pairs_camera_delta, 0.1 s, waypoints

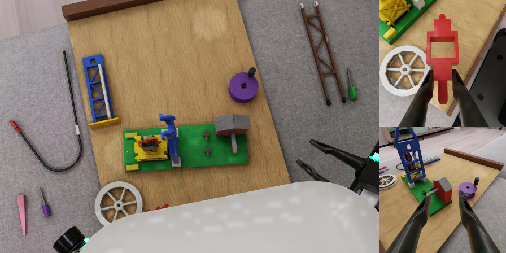R 188 44 632, -79 -50 36, 58 -80 16, 32. L -96 192 681, 45 -31 84, 71 69 -13, 20. Camera 781, 0 -20 -98

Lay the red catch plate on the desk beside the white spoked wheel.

R: position x=+0 y=+0 z=+0 rotation rx=+0.1 ry=-0.1 rz=+0.3 grip=-1 | L: position x=+5 y=+11 z=+36 rotation rx=-0.7 ry=+0.4 rz=+0.8 grip=-20
